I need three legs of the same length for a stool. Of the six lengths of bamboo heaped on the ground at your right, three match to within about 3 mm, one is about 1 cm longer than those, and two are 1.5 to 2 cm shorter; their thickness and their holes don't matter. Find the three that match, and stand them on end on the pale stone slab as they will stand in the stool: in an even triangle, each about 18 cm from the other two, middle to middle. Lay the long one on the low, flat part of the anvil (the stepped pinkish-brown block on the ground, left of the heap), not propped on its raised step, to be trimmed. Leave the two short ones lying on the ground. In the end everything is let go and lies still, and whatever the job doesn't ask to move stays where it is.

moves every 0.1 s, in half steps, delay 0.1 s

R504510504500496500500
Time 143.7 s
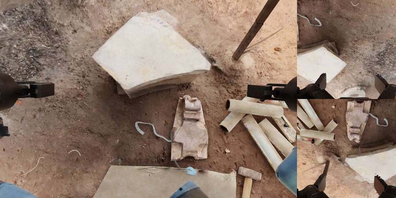C567 R576624305499587549400499501087 L431624306501587550400499503088

R510518507498492498500
R527548520496480496500
R540572528492470494500
R558608541490454491500
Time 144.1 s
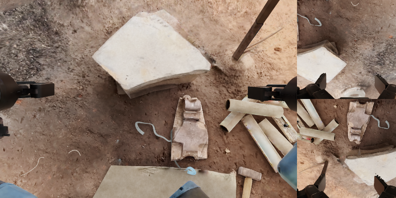C567 R578629307497588547400501493087 L431624306501587550400499503088

R565624548489446489500
R575640555489440489500
R577642555487438489500
R579644555487438487500
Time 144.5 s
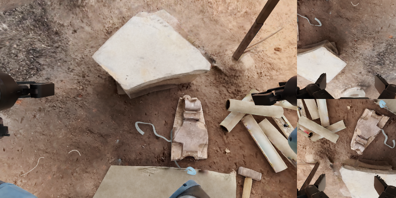C567 R590652316488591539408505461087 L431624306501587550400499503088

R577644553487438487500
R577642555487438487500
R577642555487438489500
R577642557487438487500
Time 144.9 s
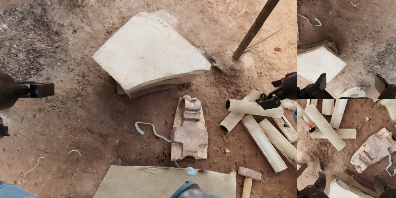C567 R604677325483595525431506428087 L431624306501587550400499503088

R577644557489438487500
R577642555489438487500
R577640553487440489500
R565620546489448489500
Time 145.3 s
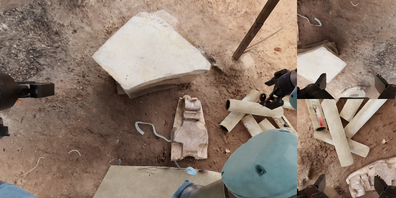C567 R618703335483598511463504407087 L431624306501587550400499503088

R556602541490456491500
R535566526494470494500
R523544517496480498500
R510516507498492498500
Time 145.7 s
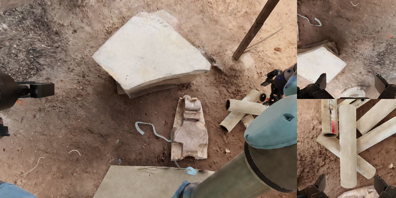C567 R627720341486599502488500401087 L431624306501587550400499503088

R506508504
hold
hold
hold
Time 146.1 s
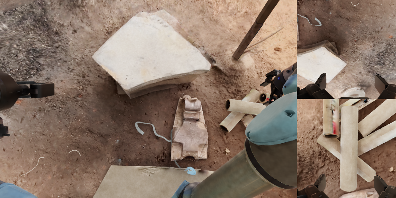C567 R628721342487599501490500400087 L431624306501587550400499503088

hold
R502510500500500496495
R504520500500500494495
R506550496499500482495
R510572497498500474500
R514600493494500464500
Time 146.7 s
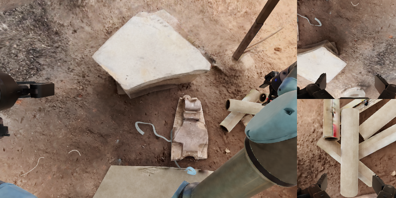C567 R629726342494600501490500400082 L431624306501587550400499503088

R518610493494500460500
R516608493496500464500
R516598495498500472500
R514582497499502486500
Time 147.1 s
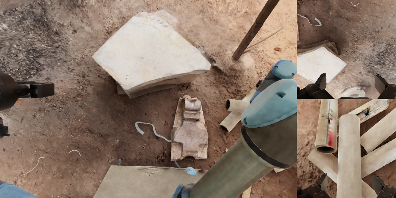C567 R632745341517598498490500400082 L431624306501587550400499503088

R514572497498502494500
R512558497
R514548497
R510532499
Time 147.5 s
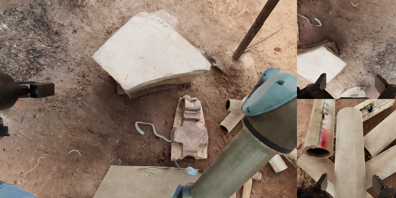C567 R634757340522598497489500401082 L431624306501587550400499503088

R506520498
R504510500500500500460
R502506498500500500460
R502502498500500500460
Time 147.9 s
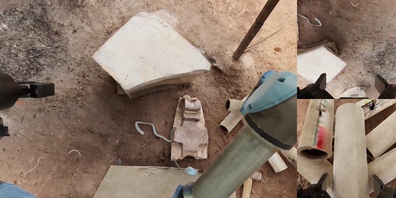C567 R635761340522598497489500401072 L431624306501587550400499503088

R502500500500500498460
R502500500500500500460
R502500500500500500460
R500502498500500500460
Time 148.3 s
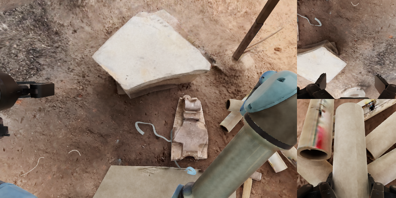C567 R635761340522597497489500401059 L431624306501587550400499503088

hold
hold
hold
hold
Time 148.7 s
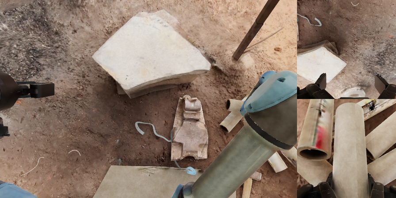C567 R635761340522597498489500401059 L431624306501587550400499503088

R500494500
R500486500
R498460502
R498436504
R481408515504502506490
R467394524507506510490
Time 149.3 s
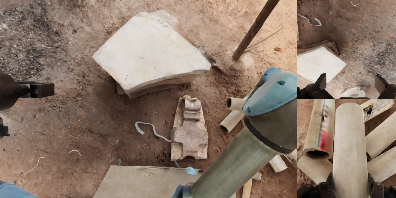C567 R635754340522598497489499401059 L431624306501587550400499503088

R439382548513510521490
R420380561517514525490
R399380578520518531490
R391380582522520533490
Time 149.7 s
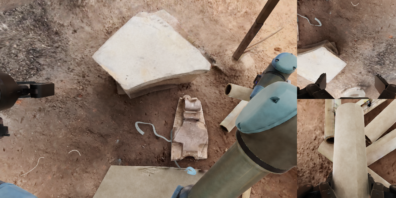C567 R623734348509600503482505402059 L431624306501587550400499503088

R387382585522520533490
R385382583522520535490
R383388587522520535490
R381392589524522535490
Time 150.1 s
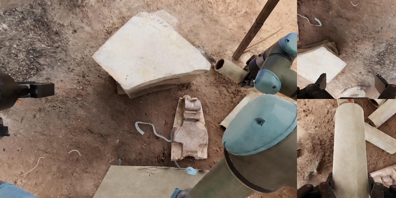C567 R603714363488598516468512406059 L431624306501587550400499503088

R374412593524522535490
R368426594524522535490
R362450602524520537490
R356464604522520537490
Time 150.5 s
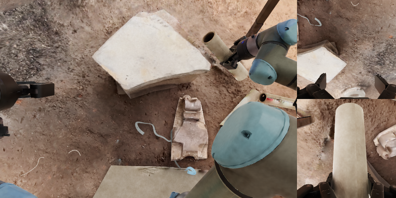C567 R580699379470590533452516414059 L431624306501587550400499503088

R353474605522520537490
R351474605522520537490
R353478607524520537490
R353478605522522537490
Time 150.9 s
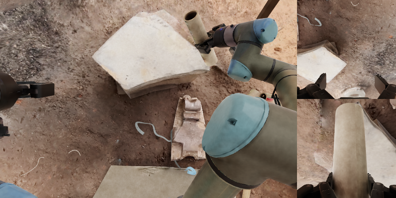C567 R554694398456575549438514423059 L431624306501587550400499503088

R353476605522522537490
R352476603522522537490
R356478604524520537490
R358480600522520537490
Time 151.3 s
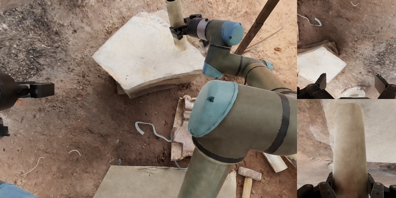C567 R528690417449556565425508434059 L431624306501587550400499503088

R377492589518516531490
R391502576515514525490
R425520554509508515490
R444530539507506510490
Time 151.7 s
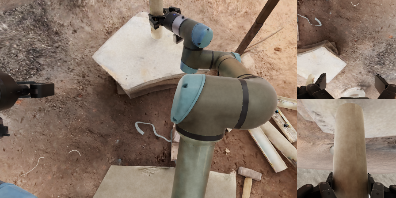C567 R507690433447538576418501442059 L431624306501587550400499503088

R469536520
R477534515
R488522507
R492514506
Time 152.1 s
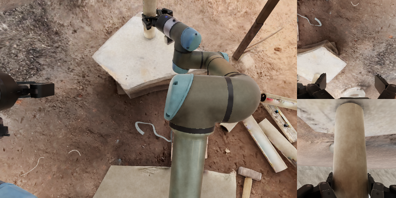C567 R501696437447535577417499444059 L431624306501587550400499503088

R496504502
hold
hold
hold
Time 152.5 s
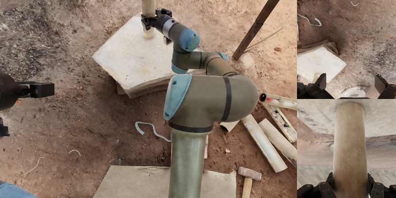C567 R501696437447535577417500444059 L431624306501587550400499503088

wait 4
R498502500498500500529
R498504500498500500529
R502500492498500500529
R507494486502500500520
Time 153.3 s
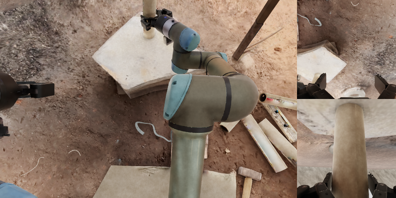C567 R501697437447536577417499444073 L431624306501587550400499503088

R522482465500500500508
R535470452
R560462431500498498500
R577462424500496496500
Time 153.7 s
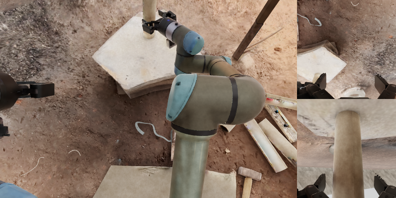C567 R504695431447536577417499444087 L431624306501587550400499503088

R607466420497490490500
R623472423493486486500
R649482427489480481500
R656486429489478479500
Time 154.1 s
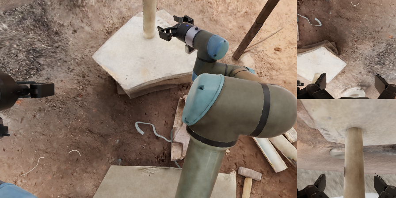C567 R523691417445542572421502438087 L431624306501587550400499503088

R664488432489476477500
R664488432489476477500
R666490432487476477500
R664492432487476477500
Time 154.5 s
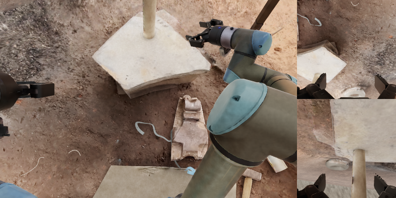C567 R552690404441555560432507427087 L431624306501587550400499503088

R662502434489476477485
R662512434489478477485
R660532433489478477486
R660540435489478477500
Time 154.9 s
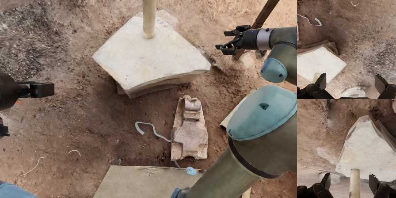C567 R581692392442567546444509417072 L431624306501587550400499503088

R658554435489476477500
R658558435487478479500
R656562435487478479500
R656560435487478479500
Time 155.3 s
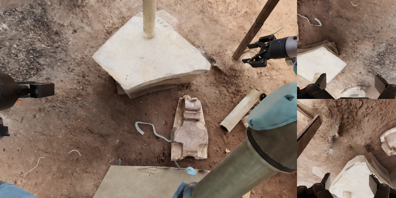C567 R610701381446578533458509410072 L431624306501587550400499503088

R656562435489478477500
R656560435489478477500
R658562435487478479500
R658560435487478479500
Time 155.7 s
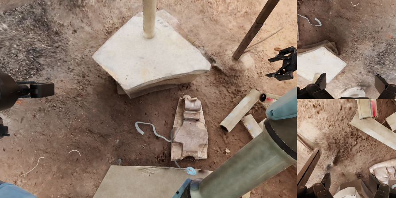C567 R637712369454586520472508404072 L431624306501587550400499503088

R656560435487478479500
R652558435489478479500
R634552444489480481500
R615546451491484485500
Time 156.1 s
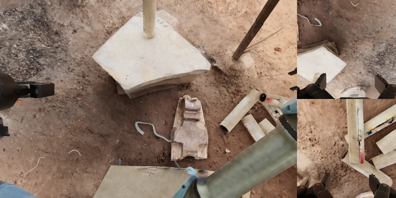C567 R665723358464593508487503401072 L431624306501587550400499503088

R576530468495490490500
R549518479496494494500
R519506491
R510502497
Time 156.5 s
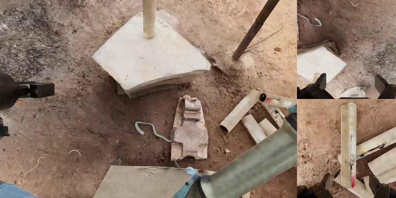C567 R678728352469595502493500400072 L431624306501587550400499503088

hold
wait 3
R500508498500500496500
R500518498500500494500
R500548500499500482500
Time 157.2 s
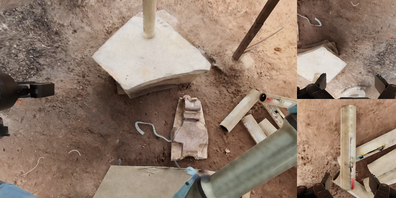C567 R679729352470596502493500400072 L431624306501587550400499503088

R500568504498500474500
R500598504496498464500
R502608504498498460500
R500612504498498466500
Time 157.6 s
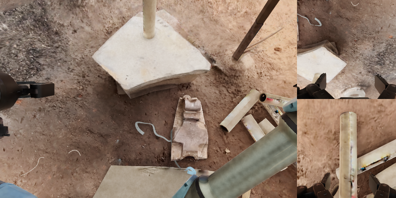C567 R680743352487599500494500400072 L431624306501587550400499503088

R498602502498500472500
R498584502499500486500
R498574500498500492500
R500560500
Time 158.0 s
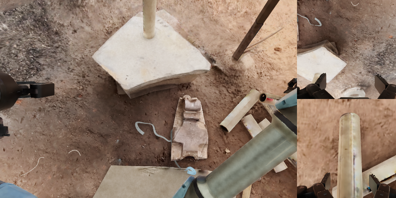C567 R680760352503600500494500400072 L431624306501587550400499503088

R500552500
R500534502
R500522502
R500508502500500500460
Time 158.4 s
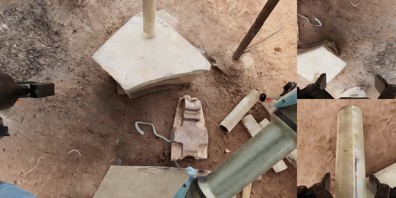C567 R680769352503600499494499400072 L431624306501587550400499503088

R498504502500500500460
R498500502502500500460
R498502500500500500460
R498502500500500500460
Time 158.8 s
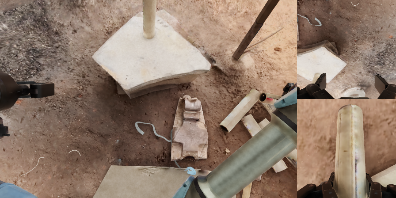C567 R680769352503600499494500400053 L431624306501587550400499503088

R498502500500500500460
R498502500500500500460
hold
R496500500
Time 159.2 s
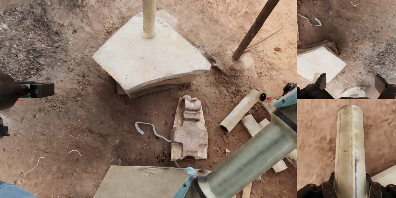C567 R680769352504600500494500400052 L431624306501587550400499503088

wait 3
R496494500
R496486500
R496460500
R496436502
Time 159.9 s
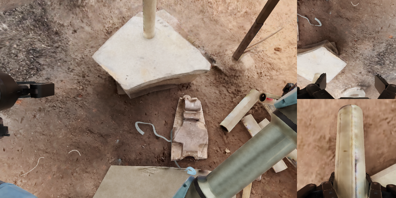C567 R680768352503600499494499400052 L431624306501587550400499503088

R478406507504504504490
R459392512506506508490
R427380520509510515490
R404380524511512517490
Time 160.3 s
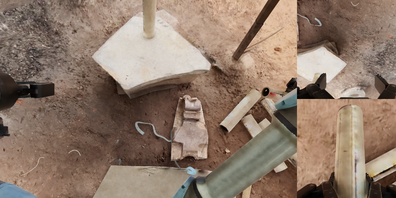C567 R675753353499600501491501400052 L431624306501587550400499503088

R378382529515518523490
R368382530517520525490
R362384532516520527490
R360382532517518525490
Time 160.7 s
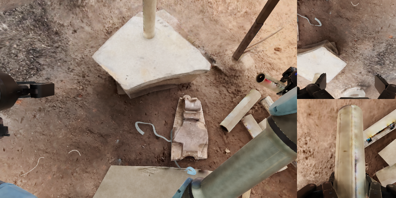C567 R653733358486598510480507402052 L431624306501587550400499503088

R360384532517518525490
R358384532516518527490
R356394532514520527490
R354400533514520527490
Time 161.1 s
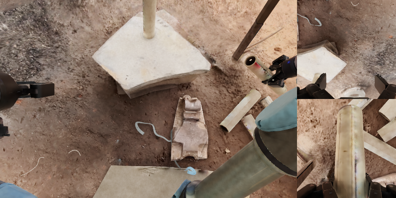C567 R628713363472593522468512406052 L431624306501587550400499503088

R344422533516520527490
R340438537518518527490
R330460536516518527490
R327466538516520527490
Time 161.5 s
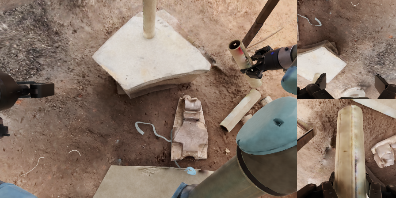C567 R600700369460584535454515412052 L431624306501587550400499503088

R323472538516520527490
R325474538516520527490
R325474538516518527490
R323474538516518527490
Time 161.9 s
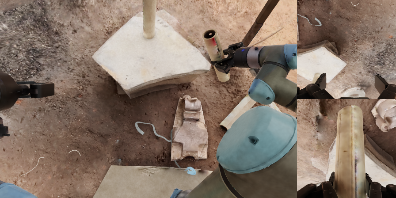C567 R569696376452573549441514420052 L431624306501587550400499503088

R323478538516518529490
R323480538514520529490
R324480536514520529490
R324478536514520527490
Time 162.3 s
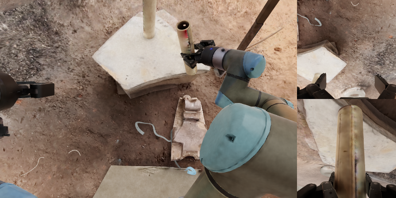C567 R537692383447558561430510429052 L431624306501587550400499503088

R328480536514518527490
R332482536514518527490
R352492531513516523490
R372502526511514519490
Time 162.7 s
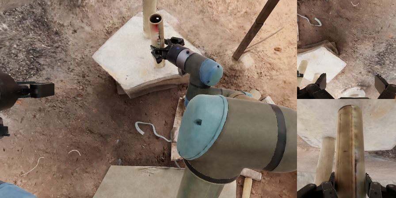C567 R507689389446543572421504439052 L431624306501587550400499503088

R411520521507508512490
R433530514506504508490
R463536508
R474532506
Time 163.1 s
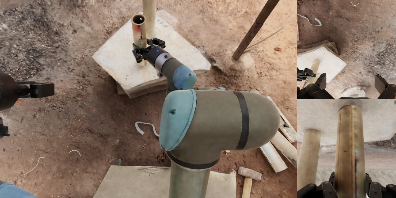C567 R491692392447536577418500443052 L431624306501587550400499503088

R488522505
R490514503
R496504500
R498504500
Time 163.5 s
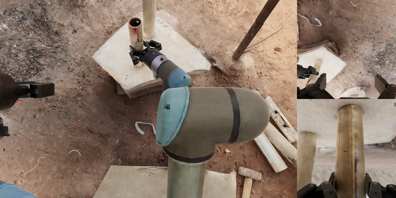C567 R488696393447535577418501443052 L431624306501587550400499503088

hold
hold
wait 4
R500504500498502500536
R500504500498502500536
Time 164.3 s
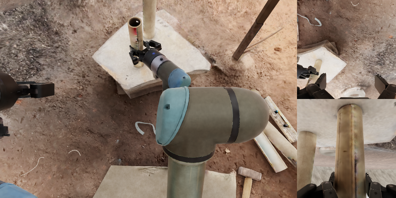C567 R488696393447535577418501443052 L431624306501587550400499503088

R504502494498500500536
R507494488500500500527
R522484469500500500515
R533474456
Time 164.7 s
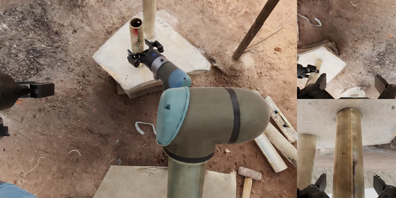C567 R489697392447536577418500443086 L431624306501587550400499503088

R556466435498500498500
R569464426496500498500
R599468420488502493500
R615474423483504489500
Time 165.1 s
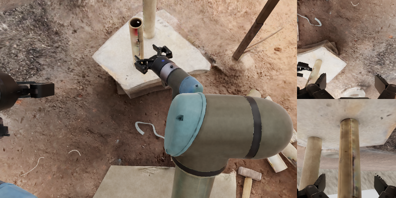C567 R499692380447538576418500443088 L431624306501587550400499503088

R639482424473504484500
R649486427471504482500
R659490427467506480500
R656490429467506480500
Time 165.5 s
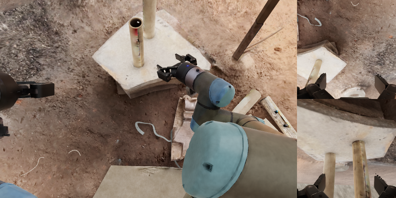C567 R523690366453555569416498445088 L431624306501587550400499503088

R656498429467506480500
R656506429467504480500
R652526429467504480482
R650538433467506480482
